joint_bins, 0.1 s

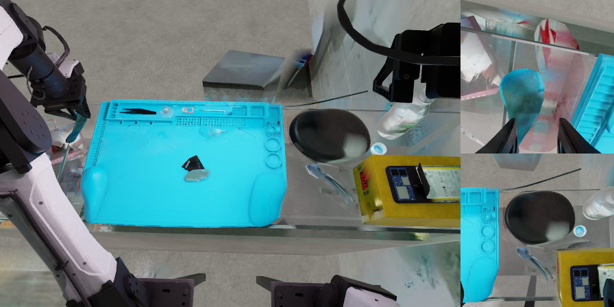R joints -13 77 98 -84 -7 -11, 275 -225 303, 46 1 -89, -1 -100 -2, 98. L joints 27 136 116 -73 0 15, 396 383 29, -6 -2 -100, 21 -98 1, 31. Camera 64 5 550, 41 1 -91, 3 -100 0

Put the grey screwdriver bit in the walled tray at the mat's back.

128 128 128 128 128 128 255 123 119 113 134 128 129 55
